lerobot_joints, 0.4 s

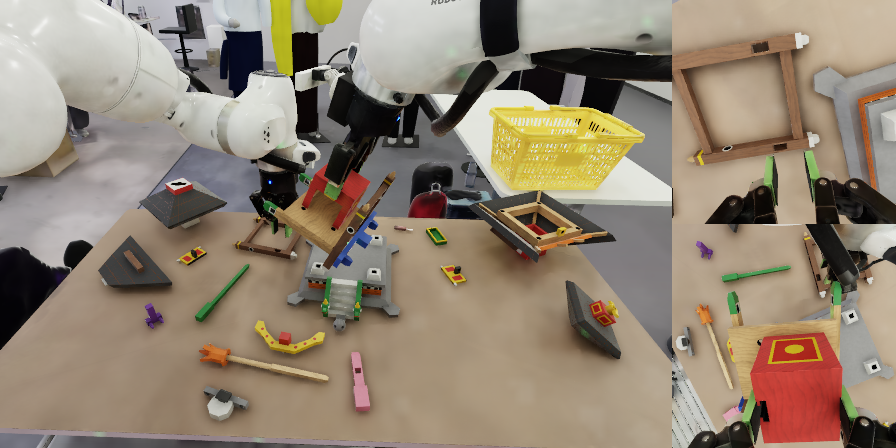R joints 27 -5 14 -113 11 126 -27, 441 16 281, 14 29 -95, 91 -42 0, 69. L joints -19 22 -6 -102 3 124 -9, 593 152 71, 0 0 -100, -27 -96 0, 30. Camera -101 18 577, 82 1 -57, 3 -100 2
{"right_j1.pos": 26.7, "right_j2.pos": -5.1, "right_j3.pos": 13.5, "right_j4.pos": -113.0, "right_j5.pos": 11.0, "right_j6.pos": 126.0, "right_j7.pos": -27.0, "right_grip.pos": 78, "left_j1.pos": -18.5, "left_j2.pos": 21.6, "left_j3.pos": -5.7, "left_j4.pos": -101.9, "left_j5.pos": 3.1, "left_j6.pos": 123.9, "left_j7.pos": -9.2, "left_grip.pos": 34}

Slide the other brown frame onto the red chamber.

{"right_j1.pos": 26.7, "right_j2.pos": -5.1, "right_j3.pos": 13.5, "right_j4.pos": -113.0, "right_j5.pos": 11.0, "right_j6.pos": 126.0, "right_j7.pos": -27.0, "right_grip.pos": 33, "left_j1.pos": -19.4, "left_j2.pos": 27.6, "left_j3.pos": -5.4, "left_j4.pos": -93.9, "left_j5.pos": 3.5, "left_j6.pos": 121.8, "left_j7.pos": -10.1, "left_grip.pos": 34}
